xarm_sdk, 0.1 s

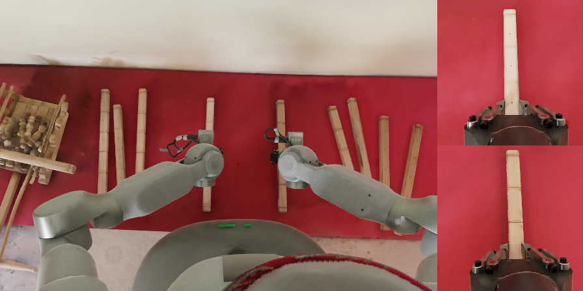R 439 -146 17, 34 0 -94, 0 -100 0, 20. L 441 86 19, 34 0 -94, -1 -100 0, 22. Camera 114 47 1247, 27 1 -96, 2 -100 0
right.set_servo_cartesian([438.9, -146.4, 16.8, 180.0, -19.9, 0.0])
right.set_gripper_position(175)
left.set_servo_cartesian([441.1, 85.9, 19.1, -180.0, -20.1, -0.3])
left.set_gripper_position(191)

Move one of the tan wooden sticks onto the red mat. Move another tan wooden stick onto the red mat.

right.set_servo_cartesian([439.0, -146.4, 16.9, 180.0, -20.0, 0.0])
right.set_gripper_position(403)
left.set_servo_cartesian([441.1, 84.2, 19.2, -180.0, -20.1, 0.1])
left.set_gripper_position(399)
